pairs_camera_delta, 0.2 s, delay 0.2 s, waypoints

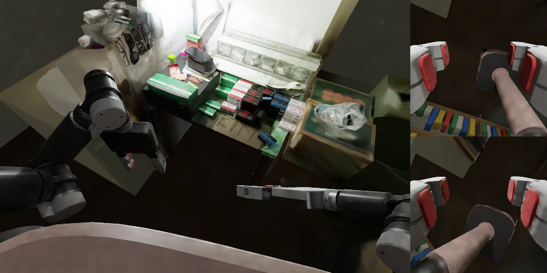R 172 189 686, -44 16 88, 90 13 42, 106. L -226 122 761, -1 57 82, 100 7 -4, 106. Base. Head 12 54. Camera 878, 0 -58 -82

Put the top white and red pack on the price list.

R: position x=+0 y=+0 z=+0 rotation rx=-0.2 ry=+0.3 rz=+0.1 | L: rotation rx=+0.0 ry=+0.1 rz=-0.1 | base forward=+30 left=+6 turn_left=-2.2
